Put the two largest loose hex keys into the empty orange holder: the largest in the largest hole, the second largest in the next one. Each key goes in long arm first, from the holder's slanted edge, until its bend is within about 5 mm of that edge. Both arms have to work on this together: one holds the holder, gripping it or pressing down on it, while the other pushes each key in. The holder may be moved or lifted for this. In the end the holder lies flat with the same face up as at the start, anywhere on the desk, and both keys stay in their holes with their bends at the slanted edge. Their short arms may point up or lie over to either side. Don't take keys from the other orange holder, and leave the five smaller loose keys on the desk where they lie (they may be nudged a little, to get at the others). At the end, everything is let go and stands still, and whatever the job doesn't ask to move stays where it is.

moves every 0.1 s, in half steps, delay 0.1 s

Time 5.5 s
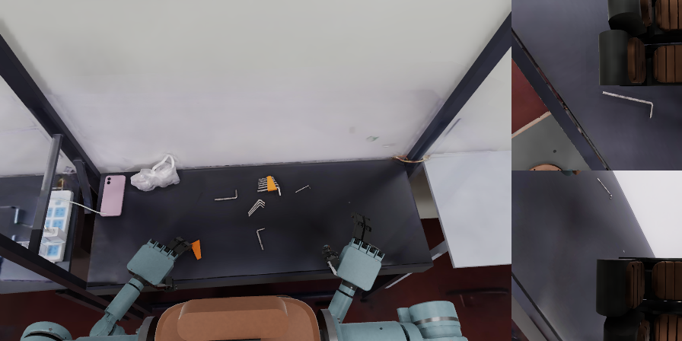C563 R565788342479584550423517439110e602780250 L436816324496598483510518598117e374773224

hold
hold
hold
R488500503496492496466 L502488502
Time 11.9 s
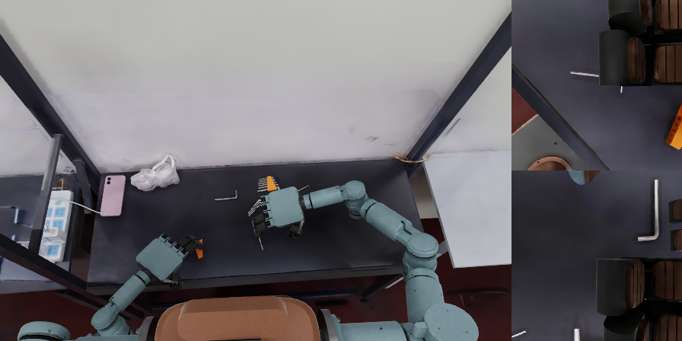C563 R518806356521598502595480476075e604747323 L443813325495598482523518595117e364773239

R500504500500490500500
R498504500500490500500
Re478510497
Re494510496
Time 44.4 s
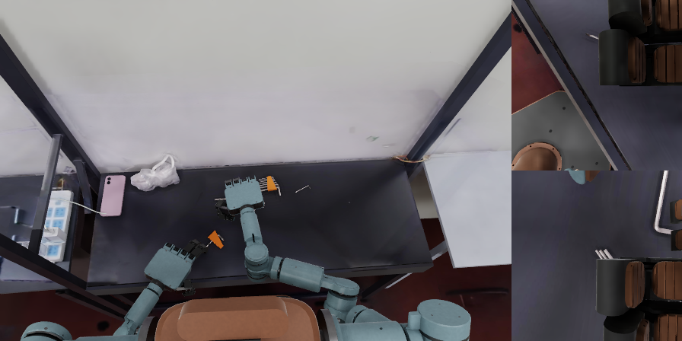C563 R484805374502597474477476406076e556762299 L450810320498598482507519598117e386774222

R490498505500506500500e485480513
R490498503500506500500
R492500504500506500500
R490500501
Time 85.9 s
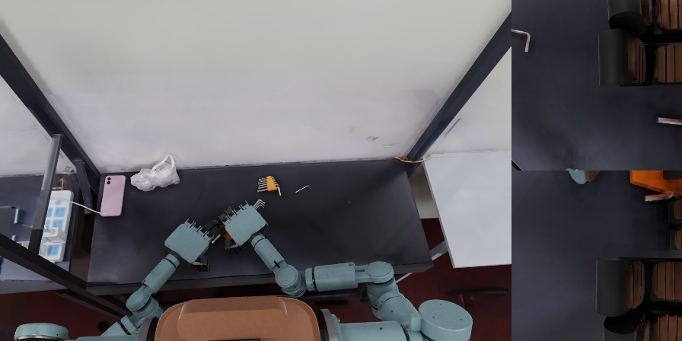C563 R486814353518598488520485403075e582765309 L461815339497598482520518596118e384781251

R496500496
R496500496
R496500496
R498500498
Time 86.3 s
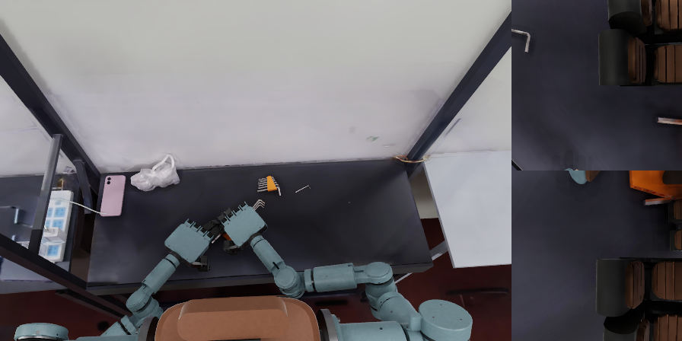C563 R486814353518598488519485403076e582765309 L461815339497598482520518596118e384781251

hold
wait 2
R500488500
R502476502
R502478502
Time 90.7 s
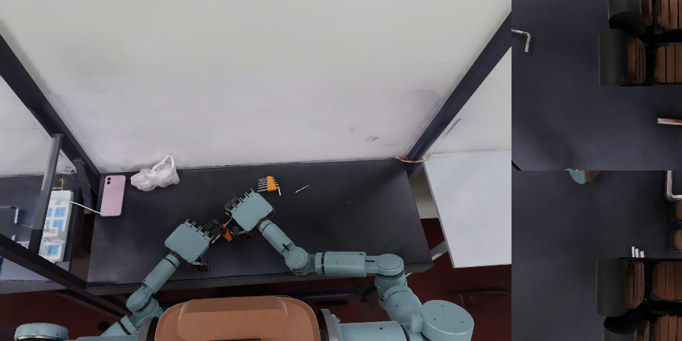C563 R490814362516598486524483405077e588762313 L461815339497598482520518596118e384781251

R491500489
R491500489
R493500490
R494500494
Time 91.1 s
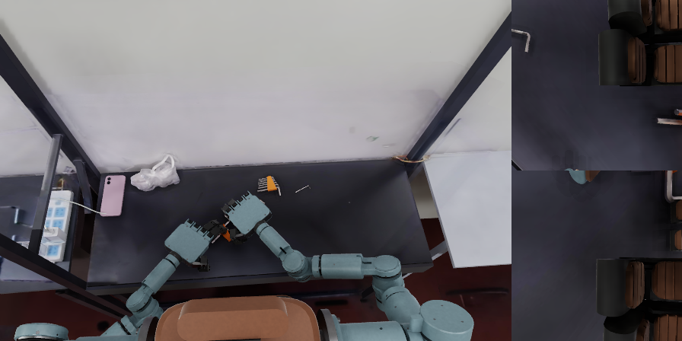C563 R489814360516598486524483405077e587763313 L461815339497598482520518596118e384781251

R496500496
R496500494
R494500494
R494500494
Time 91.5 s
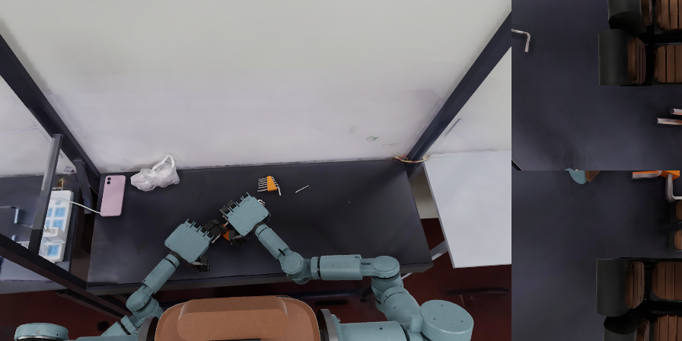C563 R488814359516598486524483405077e586763312 L461815339497598482520518596118e384781251

R496500494
R496500496
R496500496
R496500496
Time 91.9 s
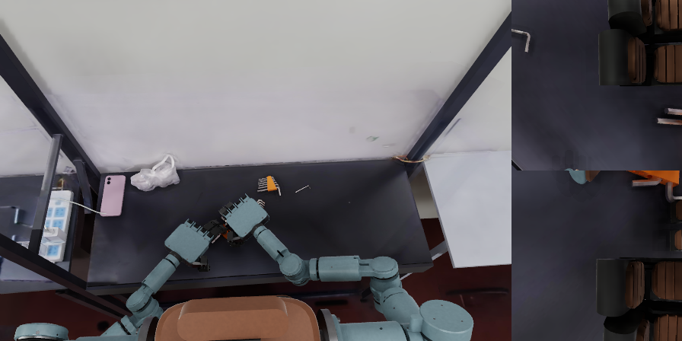C563 R487814358516598486524483405077e585763312 L461815339497598482520518596118e384781251

R496500498
R498498498
R498500496
R496500496
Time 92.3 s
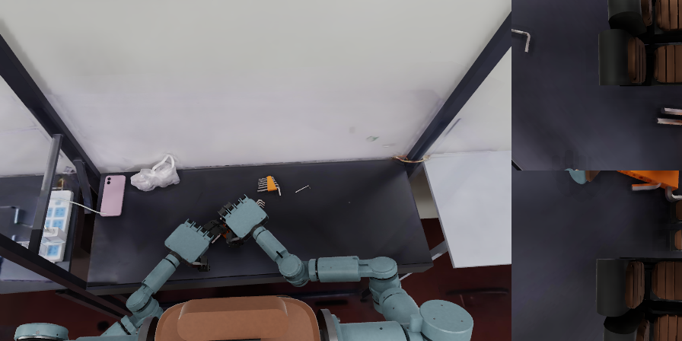C563 R486814357516598486524483405077e584763312 L461815339497598482520518596118e384781251

R496500496
R496500496
R498500498
R498500498
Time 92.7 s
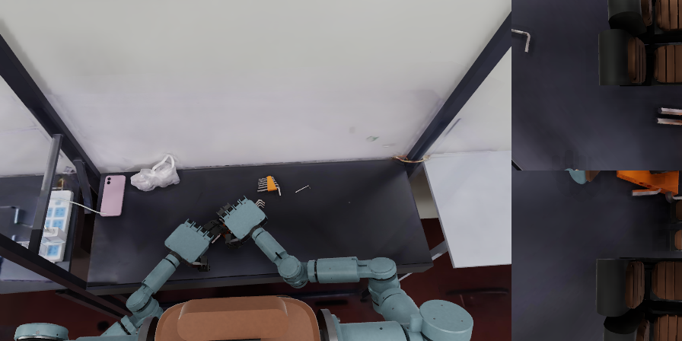C563 R486814357516598486524483405077e584763311 L461815339497598482520518596118e384781251

R496500496
R498500496
hold
hold
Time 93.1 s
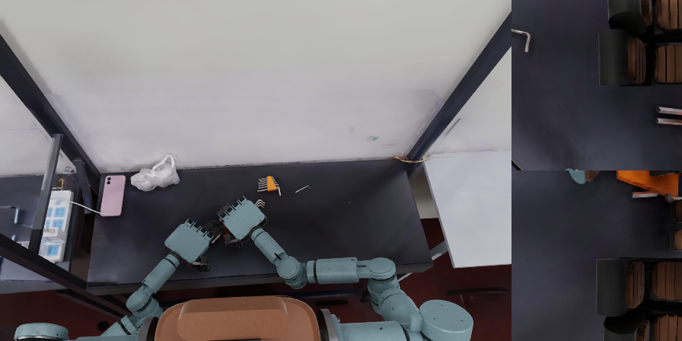C563 R485814356517598487524483404077e583763311 L461815339497598482520518596118e384781251

hold
R498500500
R496500498
R496500496
R496500496
R498502496
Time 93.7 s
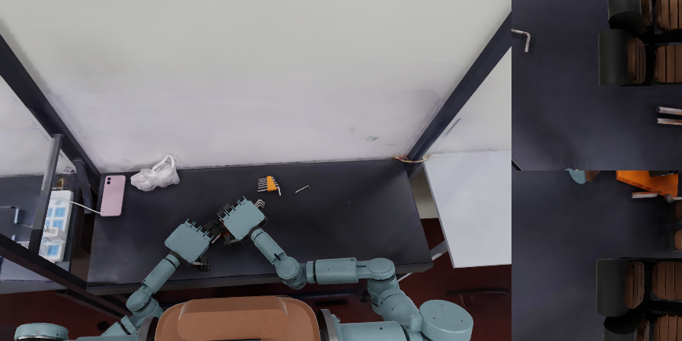C563 R485814356517598487524483404077e583764311 L461815339497598482520518596118e384781251

R498500498
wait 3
R500500498
R502500498
R502500498
R500502496
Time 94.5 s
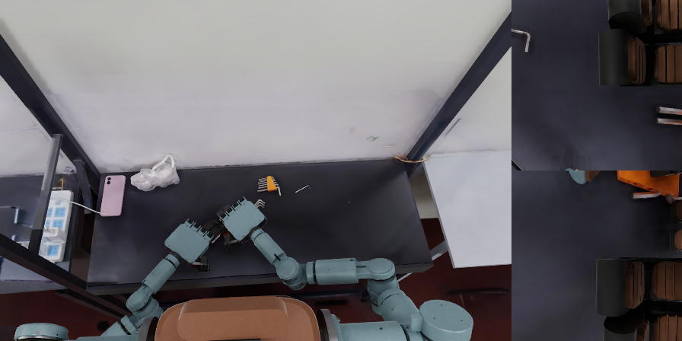C563 R485814356517598487524483404077e583764311 L461815339497598482520518596118e384781251

R500500494
R500500494
hold
hold
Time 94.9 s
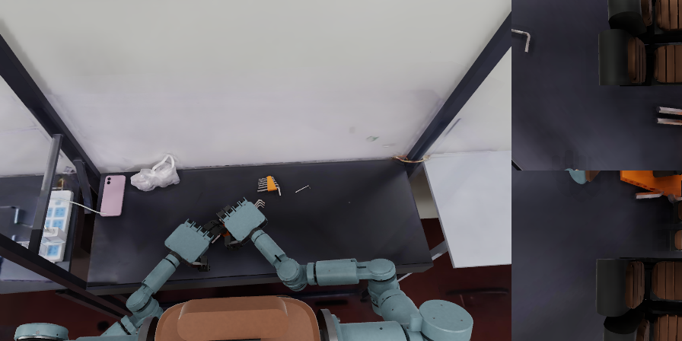C563 R486814356517598487523484404078e583764311 L461815339497598482520518596118e384781251

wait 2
R504498508
R511496519 L500500500
R511498519
R507488512 L500492500
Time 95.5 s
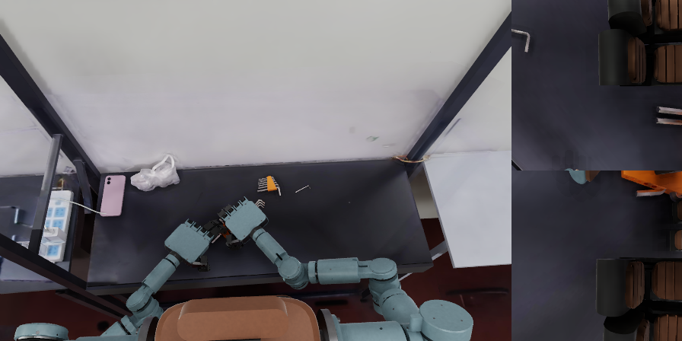C563 R486814356516598486524482405077e584763311 L461815339497598482520518596118e383781251

R506476508 L500484498
R506474508 L500480500
R506484506 L500488500
R506484504 L500486500
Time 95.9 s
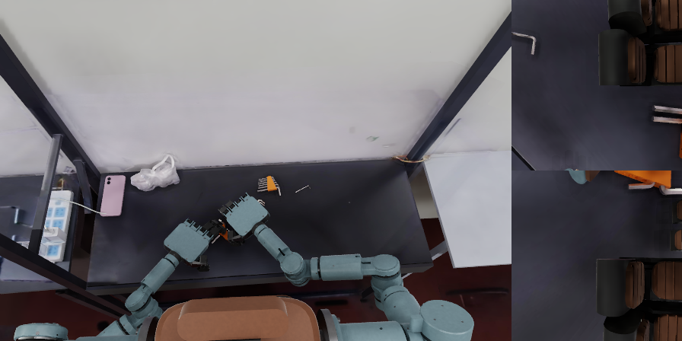C563 R488810358516598486525482405077e586762313 L461813338497598481520519596117e381781253

R508478506 L500480500
R508474508 L500476502
R508474508 L500476500
R506484504 L500484500
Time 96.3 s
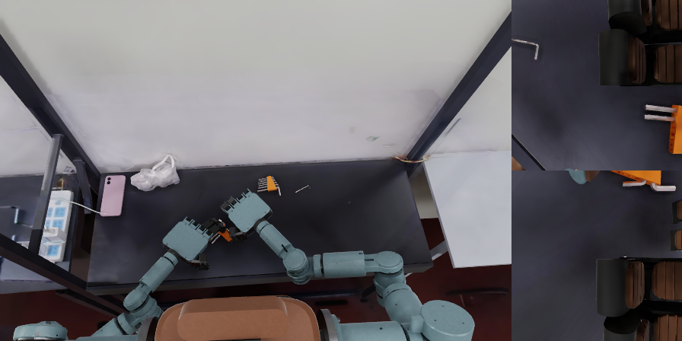C563 R489805359517598486525482405077e588760315 L461809338497598481520519596117e380780255

R506484504 L502486500
R508478506 L500480500
R508474508 L500476500e485494525
R508474506 L500476502e485492527
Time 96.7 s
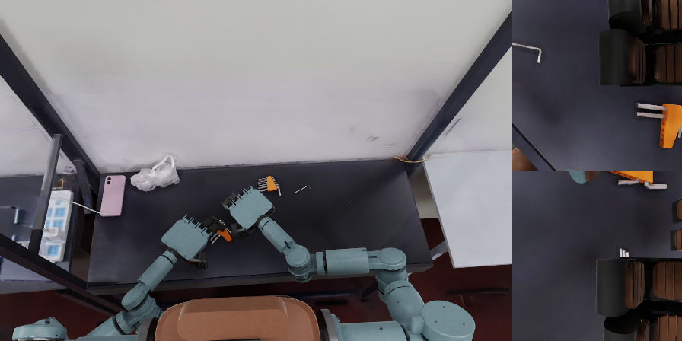C563 R491801360517598486525482405077e589759317 L461805338497598481520519596117e378780258

R506484504 L500486502
R502496502 L500496500
hold
hold
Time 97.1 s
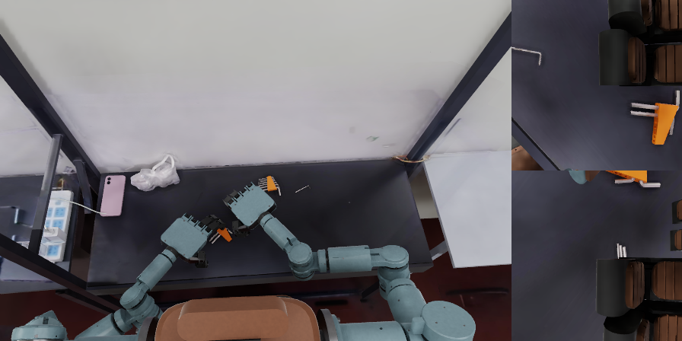C563 R491798361516598486524482405077e590757318 L461802338497598482520519596117e377779261

hold
hold
hold
hold
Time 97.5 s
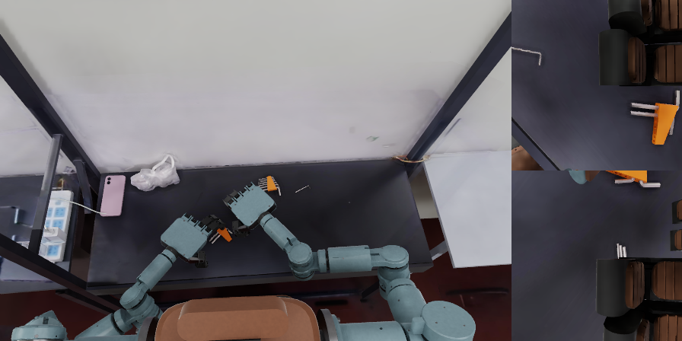C563 R491798361516598486524482405077e590757318 L461802338497598482520519596117e377779261

hold
hold
hold
hold
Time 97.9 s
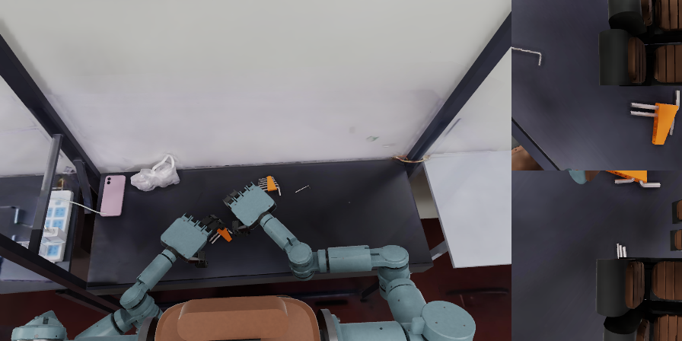C563 R491798361516598486524482405077e590757318 L461802338497598482520519596117e377779261

hold
hold
hold
hold
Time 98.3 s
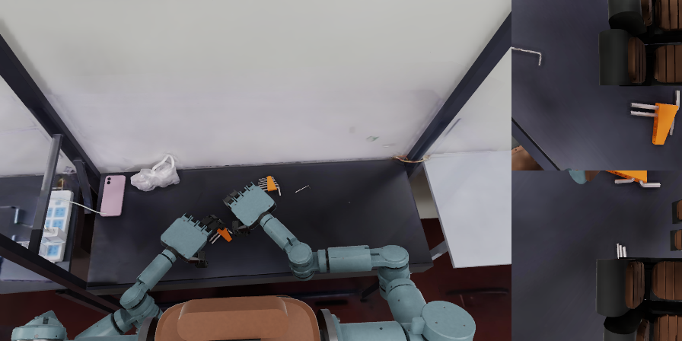C563 R491798361516598486524482405077e590757318 L461802338497598482520519596117e377779261

done
